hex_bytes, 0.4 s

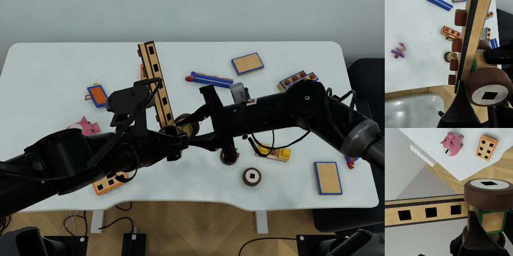R -7 523 223, -84 55 3, 34 56 -76, 32. L -38 504 197, 47 76 45, 87 -49 -7, 51. Camera 854, 1 92 40, 100 -1 0

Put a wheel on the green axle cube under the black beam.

8027FB8038078117F1FFF80D8048287F57E37FBE5E
